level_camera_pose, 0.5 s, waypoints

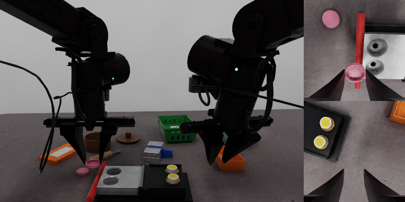R 121 214 445, -11 95 30, 95 2 30, 28. L -118 235 488, 0 100 0, 100 0 0, 29. Camera 307, 0 23 97, 100 0 0
R530554361489595530595502530028 L470559372500600500600500500029

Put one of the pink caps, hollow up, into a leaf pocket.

R530554361489595530595502530029 L476560370500600499600500503027
